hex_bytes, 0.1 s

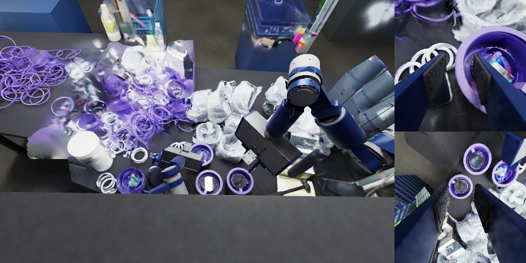R 177 549 213, -6 100 -5, -60 1 80, 32. L -10 790 366, 18 79 59, 96 0 -29, 33. Base. Head 0 60. Camera 876, 3 86 51, 100 -3 0

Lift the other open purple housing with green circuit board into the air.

800800800800800800A457F37FD8138008008009C3800800800800800
